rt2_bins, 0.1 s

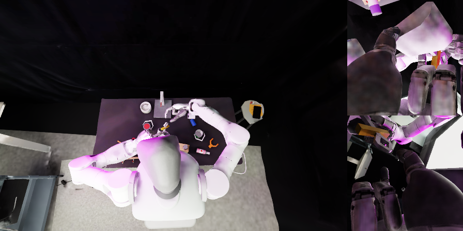R 403 -10 284, -73 64 -24, -69 -69 24, 34, tips -43 -76 195, -40 -122 199, -24 -81 96, -2 -80 90, 17 -88 80. L 309 47 190, 28 -84 -47, 55 -26 79, 50, tips -46 69 189, -48 137 195, -24 86 93, -4 87 86, 15 92 76. Camera 41 -14 1267, 36 -2 -93, -3 -100 2

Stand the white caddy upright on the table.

0 128 128 128 128 128 128 162 128 128 128 128 128 128 128 128 128 128 128 128 128 128 128 128 128 129 127 128 128 245 128 128 128 128 128 128 128 128 128 128 128 128 128 128 128
